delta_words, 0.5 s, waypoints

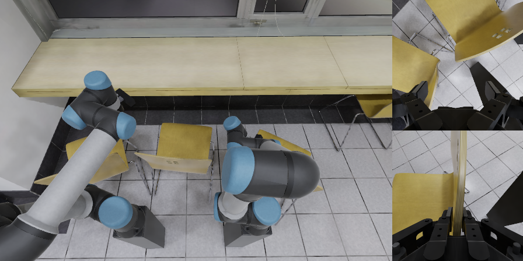R 311 1019 486, 54 81 -21, -51 12 -85, 13. L -329 774 519, 0 100 2, 76 2 -65, 85. Camera 1090, 0 84 54, 100 1 0

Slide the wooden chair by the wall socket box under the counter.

R right 15 up 1 near 1 tipaway 1 ccw 1 tipright 1 close 13
